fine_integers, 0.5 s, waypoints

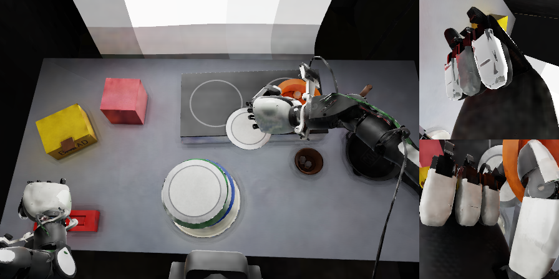R 531 -150 134, 27 -19 -94, 2 -98 21, 2, tips 44 86 62, 45 57 68, 26 75 5, 39 74 -10, 51 73 -28. L 242 412 96, -8 26 -96, 96 26 -1, 75, tips 14 -123 79, 16 -22 82, 18 -73 13, 35 -73 3, 51 -72 -7. Camera 150 -8 870, 36 4 -93, 2 -100 -4
53125,-15014,13436,29084,786,3993,248,4416,8557,6242,4517,5679,6768,2567,7459,493,3914,7418,-977,5146,7299,-2790,24178,41232,9622,-17666,-23127,-2272,7530,1424,-12321,7866,1612,-2184,8160,1757,-7298,1331,3463,-7261,278,5125,-7167,-715

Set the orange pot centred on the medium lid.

38206,-2983,19658,28323,9788,4808,0,4416,8559,6243,4518,5677,6769,2567,7459,493,3913,7418,-978,5143,7298,-2793,24161,41254,9629,-17655,-23118,-2274,8085,1437,-12265,7869,1619,-2218,8159,1752,-7298,1323,3463,-7261,278,5125,-7167,-715
